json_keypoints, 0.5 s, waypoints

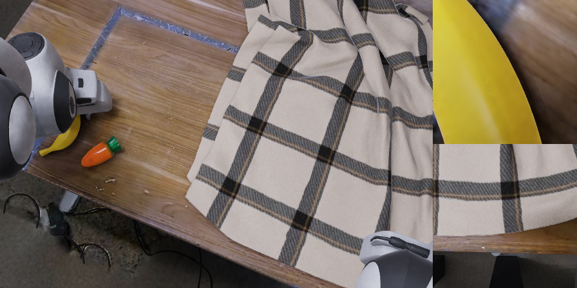R 325 -250 298, -3 1 -100, 1 -100 -1, 78. L 451 463 18, 0 0 -100, 49 -87 0, 51. Camera 153 -10 991, 34 14 -93, 38 -93 0
{"right": {"points": [328.0, -251.2, 418.3, 324.7, -201.0, 298.8, 325.3, -299.0, 297.9]}, "left": {"points": [451.2, 463.5, 137.6, 468.0, 432.3, 17.7, 433.4, 493.7, 17.6]}}

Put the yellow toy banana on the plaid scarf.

{"left": {"points": [451.1, 463.5, 137.7, 462.2, 442.4, 17.8, 439.0, 483.5, 17.7]}}
